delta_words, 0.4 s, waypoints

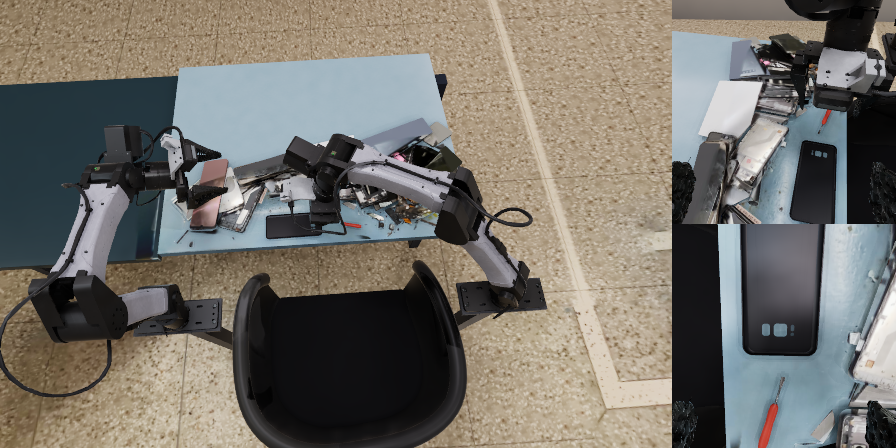R -50 916 415, -20 98 0, -9 -2 100, 84. L -260 779 436, 91 34 25, 27 0 -96, 88. Camera 1026, -1 93 38, 100 1 0

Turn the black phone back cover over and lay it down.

R right 7 up 15 tipaway 0 open 1 L right 0 close 1
